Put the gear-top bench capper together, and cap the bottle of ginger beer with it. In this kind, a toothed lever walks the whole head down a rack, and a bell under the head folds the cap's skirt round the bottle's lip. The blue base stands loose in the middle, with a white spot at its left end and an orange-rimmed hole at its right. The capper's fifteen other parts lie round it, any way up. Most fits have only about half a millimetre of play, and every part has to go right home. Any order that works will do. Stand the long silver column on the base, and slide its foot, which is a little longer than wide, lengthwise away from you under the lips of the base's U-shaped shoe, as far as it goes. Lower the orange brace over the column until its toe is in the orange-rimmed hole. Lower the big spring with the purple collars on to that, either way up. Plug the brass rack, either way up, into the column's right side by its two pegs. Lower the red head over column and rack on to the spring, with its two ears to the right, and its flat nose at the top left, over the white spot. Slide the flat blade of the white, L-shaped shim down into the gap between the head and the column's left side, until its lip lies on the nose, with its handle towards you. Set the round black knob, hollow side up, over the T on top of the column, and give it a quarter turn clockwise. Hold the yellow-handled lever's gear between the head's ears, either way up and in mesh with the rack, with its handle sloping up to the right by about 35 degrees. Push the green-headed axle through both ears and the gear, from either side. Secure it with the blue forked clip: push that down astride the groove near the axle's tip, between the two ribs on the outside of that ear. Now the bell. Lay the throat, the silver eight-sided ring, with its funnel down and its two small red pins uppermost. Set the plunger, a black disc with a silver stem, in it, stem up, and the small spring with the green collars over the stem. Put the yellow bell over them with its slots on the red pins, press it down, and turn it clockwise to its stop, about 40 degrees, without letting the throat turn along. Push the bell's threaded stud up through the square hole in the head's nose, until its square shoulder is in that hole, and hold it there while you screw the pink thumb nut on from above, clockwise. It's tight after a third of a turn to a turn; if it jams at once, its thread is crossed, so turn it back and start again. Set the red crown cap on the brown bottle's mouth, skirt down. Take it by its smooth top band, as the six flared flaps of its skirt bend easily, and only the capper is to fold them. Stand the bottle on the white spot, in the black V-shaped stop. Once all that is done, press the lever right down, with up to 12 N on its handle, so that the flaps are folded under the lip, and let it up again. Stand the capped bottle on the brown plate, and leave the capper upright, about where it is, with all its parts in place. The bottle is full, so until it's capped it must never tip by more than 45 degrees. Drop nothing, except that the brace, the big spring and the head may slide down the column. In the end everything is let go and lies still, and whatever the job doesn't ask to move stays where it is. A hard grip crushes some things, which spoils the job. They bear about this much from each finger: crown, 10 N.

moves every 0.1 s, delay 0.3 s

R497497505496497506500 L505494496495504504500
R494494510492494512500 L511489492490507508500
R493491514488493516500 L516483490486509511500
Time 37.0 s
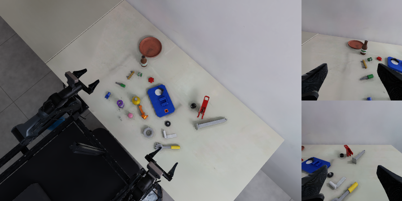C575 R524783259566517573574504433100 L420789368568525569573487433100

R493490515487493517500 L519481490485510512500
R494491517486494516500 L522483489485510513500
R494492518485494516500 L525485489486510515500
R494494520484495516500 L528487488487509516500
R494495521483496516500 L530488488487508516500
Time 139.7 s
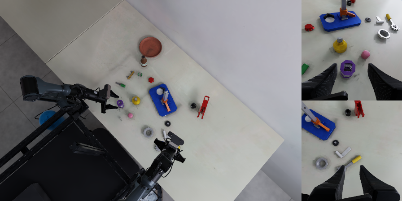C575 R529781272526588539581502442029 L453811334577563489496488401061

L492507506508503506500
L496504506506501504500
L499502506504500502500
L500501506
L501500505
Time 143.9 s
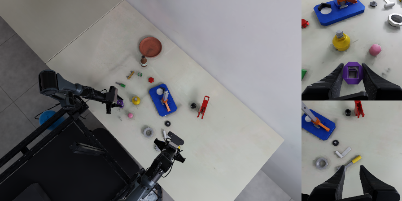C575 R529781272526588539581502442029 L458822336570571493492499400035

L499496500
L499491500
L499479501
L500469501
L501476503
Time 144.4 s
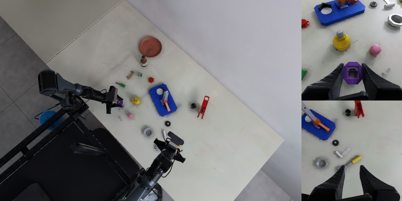C575 R529781272526588539581502442029 L458821336570571493492499400035

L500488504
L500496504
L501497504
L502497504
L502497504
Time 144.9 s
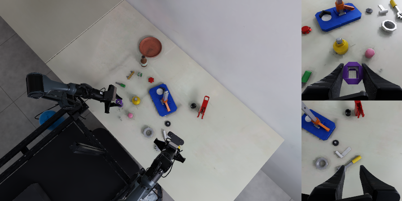C575 R529781272526588539581502442029 L457814335570571492490498401035

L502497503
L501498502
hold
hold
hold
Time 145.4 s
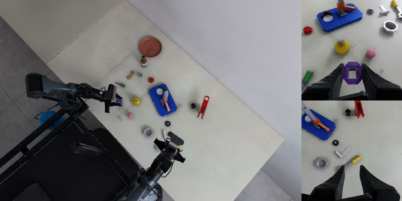C575 R529781272526588539581502442029 L458813336570571493491499400035

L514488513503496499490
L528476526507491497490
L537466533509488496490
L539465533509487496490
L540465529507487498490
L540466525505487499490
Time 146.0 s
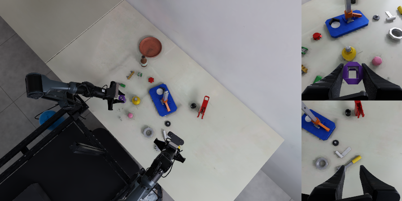C575 R529781272526588539581502442029 L464807342573569501497504400035

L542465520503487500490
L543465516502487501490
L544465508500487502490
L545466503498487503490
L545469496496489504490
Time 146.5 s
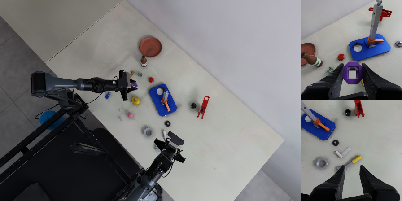C575 R529781272526588539581502442029 L482790354574563522518514403035

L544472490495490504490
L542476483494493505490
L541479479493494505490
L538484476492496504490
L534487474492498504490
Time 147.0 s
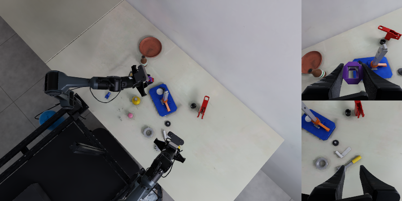C575 R529781272526588539581502442029 L502773356569565533535511407035

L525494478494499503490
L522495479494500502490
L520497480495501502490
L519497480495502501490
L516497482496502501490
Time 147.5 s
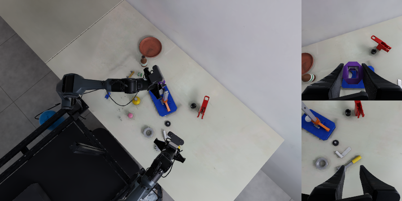C575 R529781272526588539581502442029 L517765349565569532541503409036

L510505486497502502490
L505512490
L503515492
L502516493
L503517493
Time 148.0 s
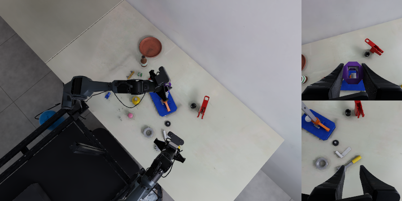C575 R529781272526588539581502442029 L524762344565571528542498409036

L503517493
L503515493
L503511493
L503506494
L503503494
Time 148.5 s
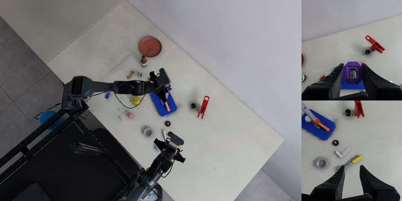C575 R529781272526588539581502442029 L524767344563573527541498409036

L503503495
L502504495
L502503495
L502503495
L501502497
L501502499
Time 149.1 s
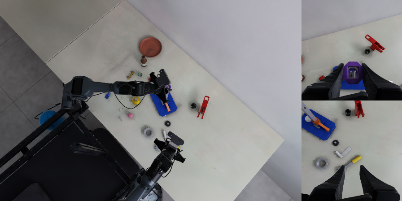C575 R529781272526588539581502442029 L524768343563573527541498409036

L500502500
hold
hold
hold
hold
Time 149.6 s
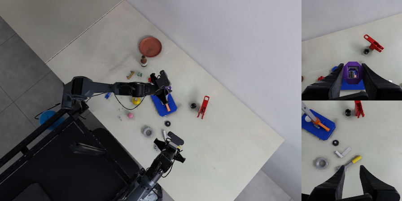C575 R529781272526588539581502442029 L524769342564572526540498408036

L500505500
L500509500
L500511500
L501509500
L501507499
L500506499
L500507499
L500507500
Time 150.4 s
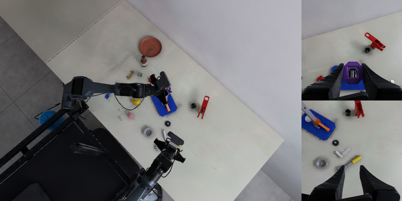C575 R529781272526588539581502442029 L524773342563573527540499408036

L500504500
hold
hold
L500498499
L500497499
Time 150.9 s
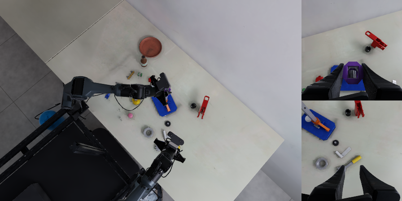C575 R529781272526588539581502442029 L524776342563573527540499408036

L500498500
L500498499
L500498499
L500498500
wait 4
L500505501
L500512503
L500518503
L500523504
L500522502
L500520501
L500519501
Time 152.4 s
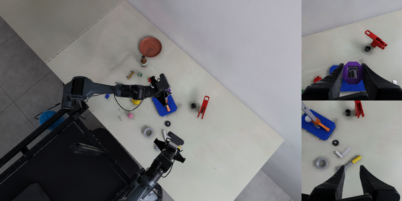C575 R529781272526588539581502442029 L524779342564572526539498408036

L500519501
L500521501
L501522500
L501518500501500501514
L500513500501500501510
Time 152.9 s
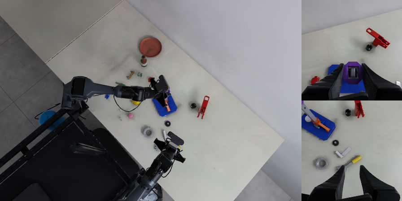C575 R529781272526588539581502442029 L524784343565571527540498408036

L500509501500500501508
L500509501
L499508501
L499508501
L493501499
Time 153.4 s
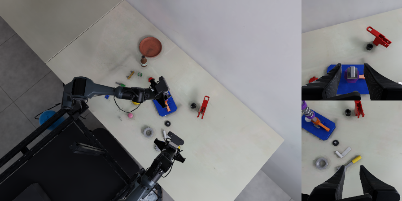C575 R529781272526588539581502442029 L524787342565571527540498408045

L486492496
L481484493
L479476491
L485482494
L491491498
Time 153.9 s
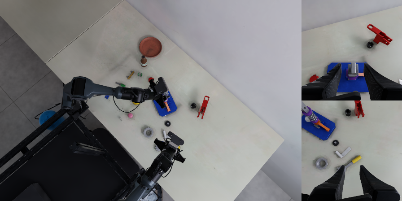C575 R529781272526588539581502442029 L522788342564572527540499408045

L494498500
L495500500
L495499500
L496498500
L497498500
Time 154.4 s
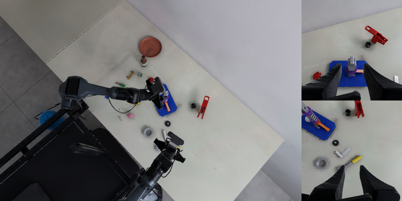C575 R529781272526588539581502442029 L519783340565571527539499408045

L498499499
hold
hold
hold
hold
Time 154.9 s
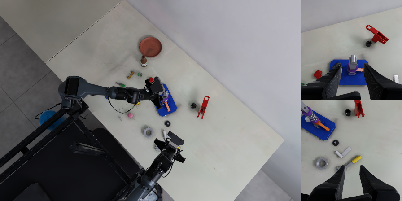C575 R529781272526588539581502442029 L518782340564572527540498408045

L490503511503502505506
L480505522506505510506
L477506526507506512500
L474508532507506513506
L471509533507507514506
L473509530506506513500
L472510530505507514506
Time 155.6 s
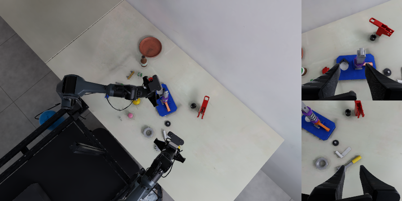C575 R529781272526588539581502442029 L512783344559576527535507406052

L471511530504508514506
L473511528503508513500
L472513527502510513507
L470515527502511514507
L473513524501510512500
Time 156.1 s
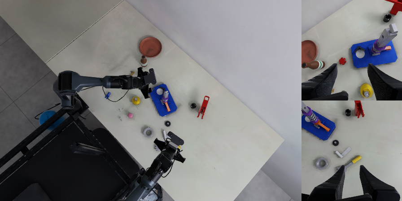C575 R529781272526588539581502442029 L501787356546584528522519404061

L472515524500511512506
L471517525499512512506
L475515521499510510500
L475517521498511510506
L474519522497513510506
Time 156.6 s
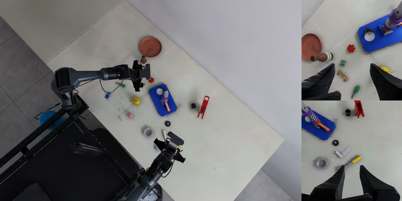C575 R529781272526588539581502442029 L489792366534591523503523403071

L478516518497511508500
L478521518496513508505
L476526519494514508505
L482523514495511507500
L481526515494513506500
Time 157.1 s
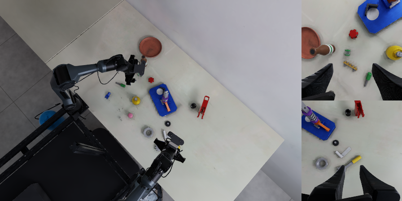C575 R529781272526588539581502442029 L479798374526595515484520403079

L481529516493514505500
L485524512494512504500
L487525511494511503500
L489525510493511502500
L490526509493512501500
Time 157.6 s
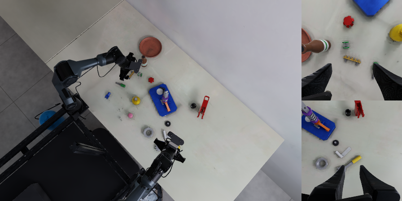C575 R529781272526588539581502442029 L472806381521598504465511407082

L492520507495508501500
L494517506496506500500
L495516506496505500500
L496516506496505500500
L496515506497504500500
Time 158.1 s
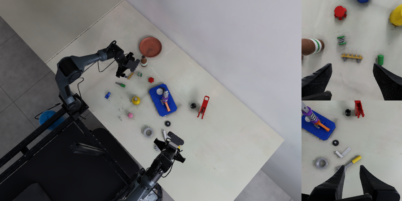C575 R529781272526588539581502442029 L468813384519598494451504413082

L497513506497504499500
L498513506497503499500
L498513506497503499500
L499512506498503499500
L499508505
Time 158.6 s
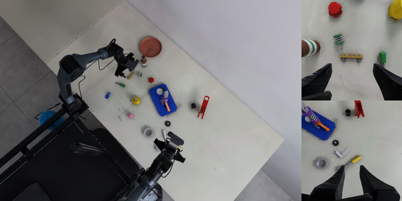C575 R529781272526588539581502442029 L467818385520597489445501417082

L500506505
L500504504
L500504504
L500504504
L500504504
